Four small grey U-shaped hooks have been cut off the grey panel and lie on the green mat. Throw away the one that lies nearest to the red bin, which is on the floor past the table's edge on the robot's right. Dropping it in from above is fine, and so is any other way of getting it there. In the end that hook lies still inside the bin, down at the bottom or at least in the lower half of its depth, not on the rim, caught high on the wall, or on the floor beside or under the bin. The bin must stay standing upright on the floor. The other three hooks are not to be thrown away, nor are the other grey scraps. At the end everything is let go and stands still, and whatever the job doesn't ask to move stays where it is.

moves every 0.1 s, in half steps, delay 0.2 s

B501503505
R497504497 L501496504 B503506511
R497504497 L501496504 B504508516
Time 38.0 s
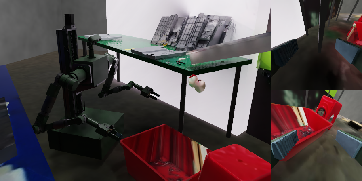C520 R475716603588536469481468407086e331712629 L555716788587538468466500406086e422724841 E500545

R497502499 B505510518
R497502497 L499496503 B506511520
R497502497 L499496503 B506511520
B506511520
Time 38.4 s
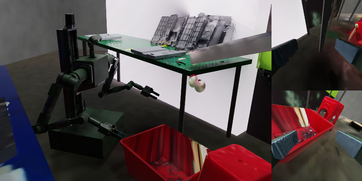C520 R480716607589536471483468407086e335712629 L555716794588538471468500405086e421724843 E500545

B506511520
B506511520
B506511520
B506511521
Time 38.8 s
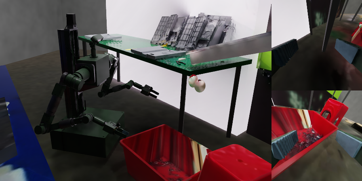C520 R487716613590536475487468406086e341712629 L555716802589538474472500404086e419724847 E500545

B506511521
B506511521
B506511520
B506511520
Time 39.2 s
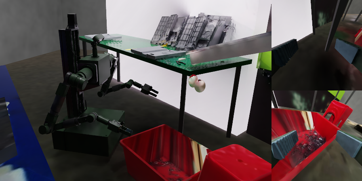C520 R494716619591536478490468406086e348712629 L555716811590538478476500403086e418724850 E500545

B506511520
B506511520
B506511520
B506511521
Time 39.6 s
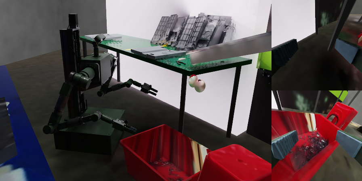C520 R500716625591536481493468406086e354712630 L555716819590538481479500402086e416724853 E500545

B506510521
B506510521
B506510521
B506511520
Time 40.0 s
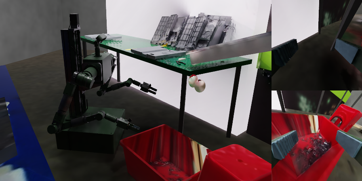C520 R508716632592536485498468405086e361712631 L553716828591538485483500401086e413724856 E500545

B506511520
B506511520
B506511520
B506511520
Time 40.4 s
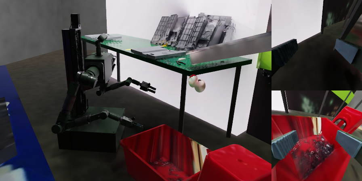C520 R514716639593536489501468405086e367712632 L552716837592538488487500401086e411724859 E500545

B506511521
B506511521
B506511521
B506511520
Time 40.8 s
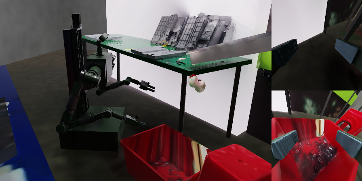C520 R520716646593536493505468405086e374712634 L551716845592538492491500400086e409724862 E500545

B506510520
B506510520
B506510520
B506511520
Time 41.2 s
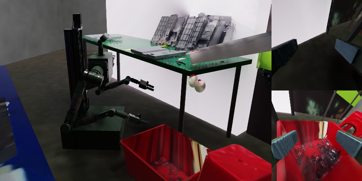C520 R526716653593536496509468406086e380712635 L549716853592538495495500400086e406724865 E500545

B506511520
B506511521
B506511521
B506511521
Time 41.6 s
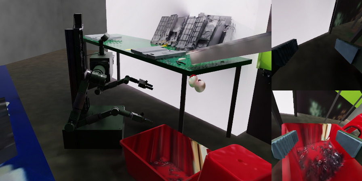C520 R531716661593536500512468406086e386712637 L546716862592538499499500400086e404724868 E500545

B506511521
B506510520
B506510520
B506510520
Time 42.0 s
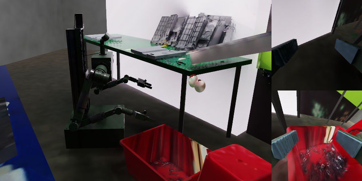C520 R536716668593536503515468407086e392712639 L544716869592538502502500400086e401724870 E500545

B506511520
B507511521
B507511521
B507511521
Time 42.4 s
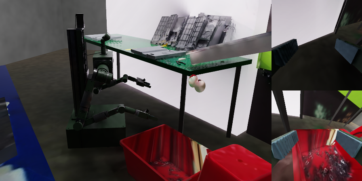C520 R541716677593536507519468407086e399712642 L541716878592538506506500400086e398724873 E500545

B506510520
B506510520
B506510520
B506511520
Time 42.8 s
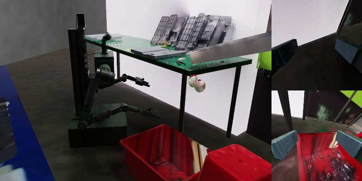C520 R546716685593536511523468408086e405712644 L538716886592538510510500401086e395724875 E500545

B506511521
B506511521
B505508515
B503505509
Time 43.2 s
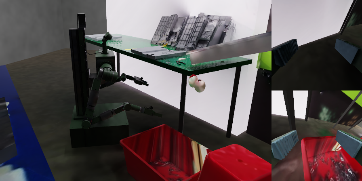C520 R550716693592536514527468409086e410712647 L534716894591538513514500401086e392724877 E500545

hold
hold
hold
hold
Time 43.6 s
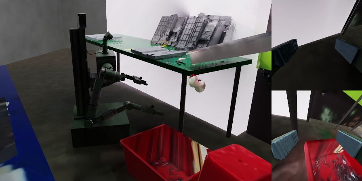C520 R552716696592536516528468410086e413712648 L533716897591538514516500401086e391724878 E500545

R501500496e503498494
R507500481504502503500e510494477
R515496462507502507500e524486456
R520490445509504508500e534476433
R527482430510506510500e543464416
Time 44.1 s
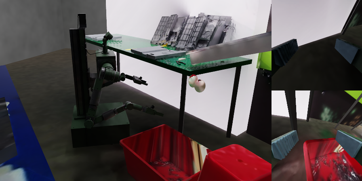C520 R553716692591539516528471409086e416710642 L533716897591538515516500401086e391724879 E500545

R533470419512506512500e554452404
R538450413514508511500e561436395
R538432413514508513500e566418390
R537412417516508513500e572402391
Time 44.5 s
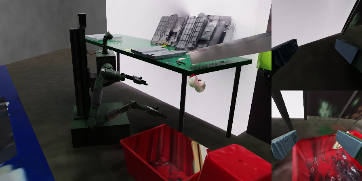C520 R560710676588545515525484404086e427699623 L533716897591538515516500401086e391724879 E500545

R536390425516510511500e571386397
R531374441514508511500e571372407
R522362459514506513500e569358419
R510354477514506513500e565350434
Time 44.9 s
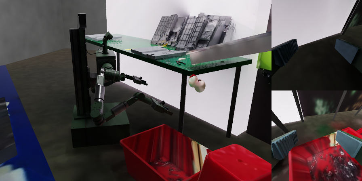C520 R567688660584552516519499402086e441676602 L533716897591538515516500401086e391724879 E500545

R498352498512506510500e556344451
R487356514510506512500e547344466
R477366528508504512500e540350481
R469378537504502509500e527362495
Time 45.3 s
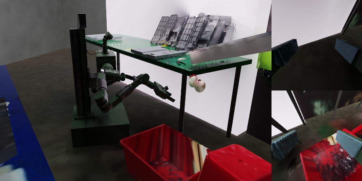C520 R567657658579559518513512402086e453645591 L533716897591538515516500401086e391724879 E500545

R464402542502500513500e524374504
R464414542502500511500e515390509
R467434539501502508500e508412512
R473456528e504438511
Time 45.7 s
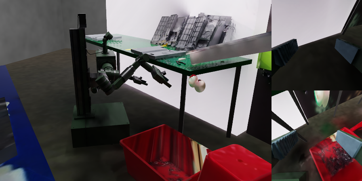C520 R559634667574564519510517402086e459619590 L533716897591538515516500401086e391724879 E500545

R483478515500500502500e501468506
R495490505e500488502
hold
hold
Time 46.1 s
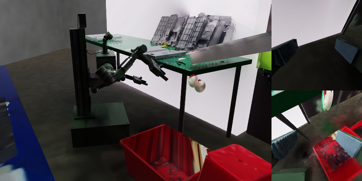C520 R556628671573566518509517402086e460608591 L532716897591538515516500401086e391724879 E500545

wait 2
R503498496500502502500e502492502
R508488487501510506500e507472507
R518474477504518513500e516448515
R527460474505526517500e526426527
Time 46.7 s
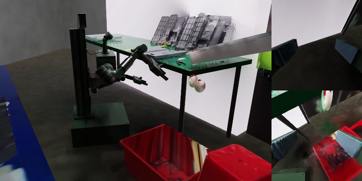C520 R557627669572567516505518402086e461604593 L533716897591538515516500401086e391724879 E500545

R532448479506532521500e538408539
R534440492506534523500e551396554
R536436513508538526500e565392570
R538436539509538528500e580394587
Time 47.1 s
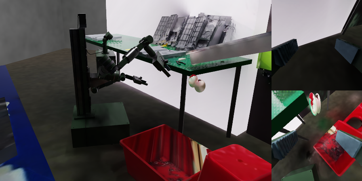C520 R563616664564577504479522405086e469587601 L533716897591538515516500401086e391724879 E500545

R537442568511536528500e589404603
R532450593511534528500e599418617
R526462616511530530500e603436628
R518478635510528532500e606454637
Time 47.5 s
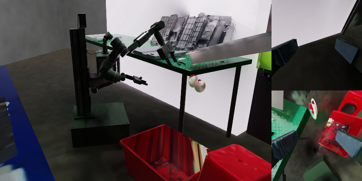C520 R570603674548588496450523416086e484569619 L533716897591538515516500401086e391724879 E500545

R509494644510524534500e601472640
R499506644508520534500e590490634
R492514635507518532500e579504626
R484520621507514530500e563512611
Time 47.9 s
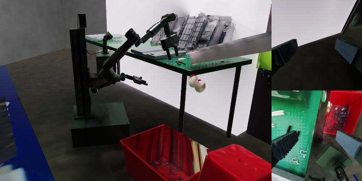C520 R573599706521598496427514433086e507560649 L533716897591538515516500401086e391724879 E500545

R482520598504510525500e549516590
R485516572503506519500e535516567
R490512543502502513500e520510538
R497506516e507504516
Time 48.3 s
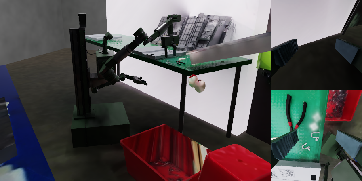C520 R570602728503600499420502440086e518561669 L532716897591538515516500401086e391724878 E500545

hold
hold
hold
hold
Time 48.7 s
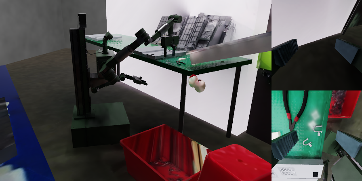C520 R569603730501600499420500440086e520562673 L532716897591538515516500401086e390724878 E500545

R500512498500500500465
R501524496500500498465
R501526496500500500482
R501526496
R500528498
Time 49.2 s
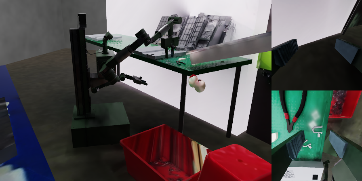C520 R569606730501600500420500440055e521564670 L532716897591538515516500401086e390724878 E500545

R500528498500498498500
R500526498e497500485
R500526498e498502487
R500524498
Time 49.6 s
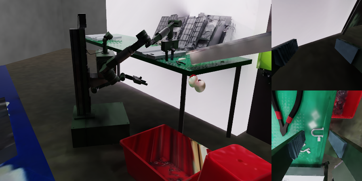C520 R570613730501600500421500439053e522565667 L532716897591538515516500401086e390724878 E500545

R500520498
R500514500
R500510500
R500506500500500500469
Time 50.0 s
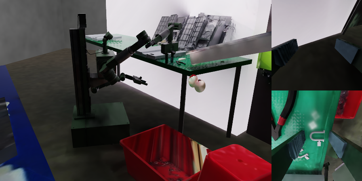C520 R569617729501600500421501439053e522566665 L532716897591538515516500401086e391724878 E500545

R500502500500500500470
R502502500500500500485
R502502500500500500492
R502502500500500500492
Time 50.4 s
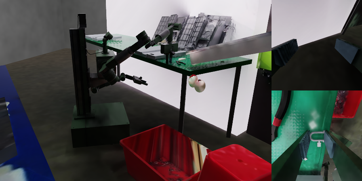C520 R568617728500600500420500440031e521566664 L533716897591538514516500401086e391724879 E500545

R504502501500500500492
R502490500
R502480500
R500476500
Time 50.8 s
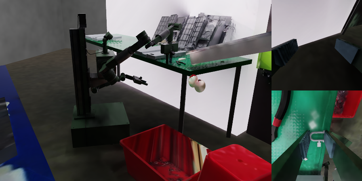C520 R569617728500600500420500440031e521566665 L533716897591538514516500401086e391724879 E500545

R500476500
R500474500
R498474500
R498476500
